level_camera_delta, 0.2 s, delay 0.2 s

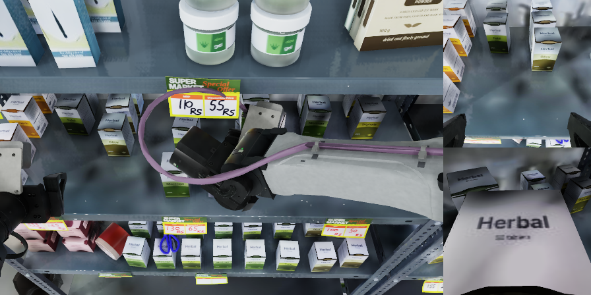R 80 477 409, 35 40 85, 93 -4 -37, 54. L -324 494 333, 0 47 88, 100 0 0, 77. Camera 672, 0 77 63, 100 0 0

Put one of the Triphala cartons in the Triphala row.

R548493492500489505489 L504498497500501499501
